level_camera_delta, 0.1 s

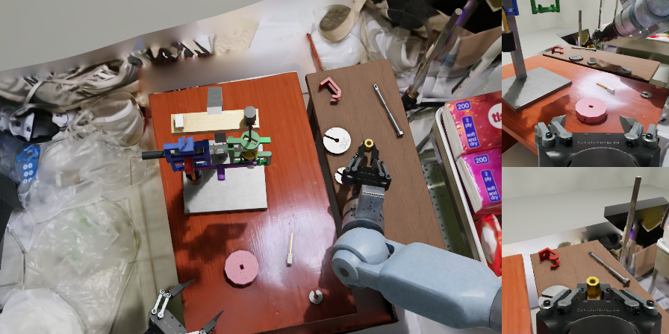R 237 1293 450, 17 49 85, 98 0 -19, 17. L -83 1286 146, 65 41 63, 70 0 -72, 79. Camera 1352, 0 95 30, 100 0 0

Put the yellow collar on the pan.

R472501471500487500483 L481487483504507497501
